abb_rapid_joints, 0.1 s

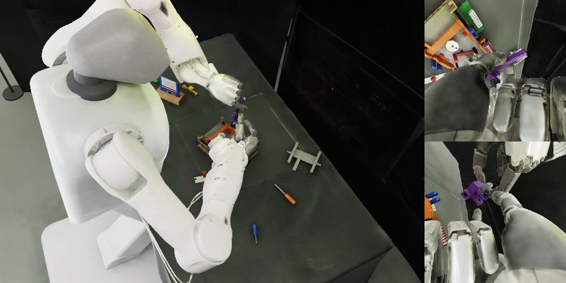R joints 41 -53 27 110 -8 -29 -12, 453 -38 181, 33 94 6, -42 9 90, 35, tips -51 -74 199, -48 -117 199, -27 -77 97, -8 -80 92, 11 -86 81. L joints 136 1 -74 109 -100 -35 -39, 474 16 185, 62 0 -78, 47 -80 38, 5, tips -42 86 190, -44 99 189, -27 78 98, -5 79 94, 13 85 84. Camera -59 -776 1223, 29 53 -80, 89 -46 1
T_ROB_R: MoveAbsJ [41.5,-52.7,26.6,110.0,-7.7,-29.2,-12.2], vmax, fine, tool0;
T_ROB_R: g_MoveTo 34.6;
T_ROB_R: Set_thumb [-51.0,-73.8,199.2];
T_ROB_R: Set_index [-47.7,-117.3,198.9];
T_ROB_R: Set_middle [-27.2,-76.9,96.7];
T_ROB_R: Set_ring [-7.6,-79.5,91.6];
T_ROB_R: Set_little [11.3,-86.4,81.4];
T_ROB_L: MoveAbsJ [135.7,0.9,-73.7,109.2,-99.7,-34.7,-39.5], vmax, fine, tool0;
T_ROB_L: g_MoveTo 5.4;
T_ROB_L: Set_thumb [-41.8,85.9,190.2];
T_ROB_L: Set_index [-43.9,99.2,189.3];
T_ROB_L: Set_middle [-26.6,77.9,98.5];
T_ROB_L: Set_ring [-5.4,79.4,93.7];
T_ROB_L: Set_little [12.5,85.4,84.2];

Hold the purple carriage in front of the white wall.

T_ROB_R: MoveAbsJ [42.1,-50.3,26.3,109.0,-7.9,-30.1,-12.4], vmax, fine, tool0;
T_ROB_R: g_MoveTo 33.9;
T_ROB_L: MoveAbsJ [135.6,0.7,-73.6,109.2,-99.8,-34.6,-39.4], vmax, fine, tool0;
T_ROB_L: g_MoveTo 0.0;
T_ROB_L: Set_thumb [-42.2,85.3,190.6];
T_ROB_L: Set_index [-44.1,99.7,189.6];
